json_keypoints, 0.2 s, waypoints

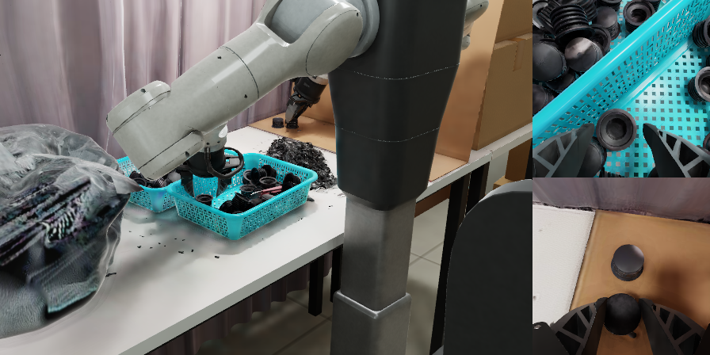R 540 -380 37, 50 9 -86, 17 -99 0, 31. L 325 139 43, 32 -27 -91, -65 -76 -1, 47. Camera -642 973 626, 63 -67 -39, -72 -69 1
{"right": {"points": [480.3, -390.2, 141.0, 535.7, -354.7, 37.5, 544.2, -405.0, 37.4]}, "left": {"points": [286.6, 171.4, 152.3, 304.0, 113.9, 43.2, 347.0, 164.9, 43.6]}}

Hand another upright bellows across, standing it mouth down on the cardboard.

{"right": {"points": [479.1, -390.3, 128.4, 533.2, -348.7, 24.6, 543.8, -411.7, 24.6]}, "left": {"points": [291.3, 167.3, 137.4, 311.1, 111.7, 28.7, 349.4, 157.4, 28.7]}}
